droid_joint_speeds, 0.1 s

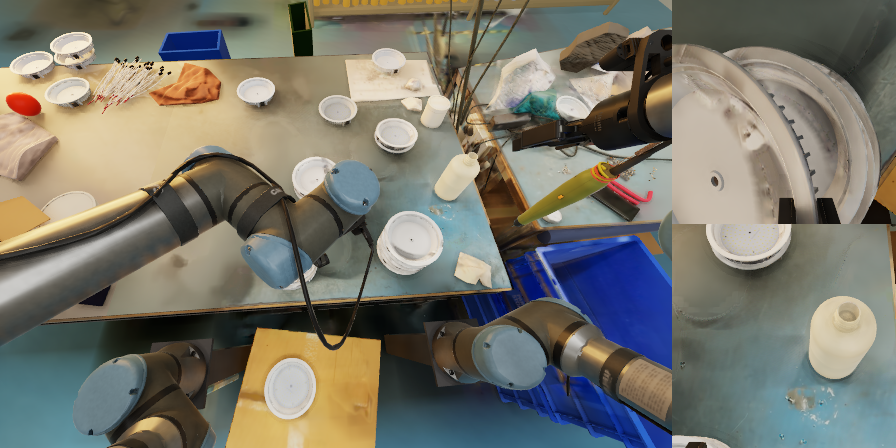R joints -72 -53 -112 -77 84 15, 372 -436 426, 48 3 -87, 3 -100 -2, 87. L joints -135 -91 -107 -82 105 18, 262 31 207, 5 27 -96, -90 -41 -17, 13. Camera 67 -12 766, 42 -7 -91, -7 -100 4

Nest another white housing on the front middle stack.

[0.00, 0.00, 0.00, 0.00, 0.00, 0.00, 0.01, -0.01, -0.01, -0.06, 0.05, 0.00, -0.01, 1.00]
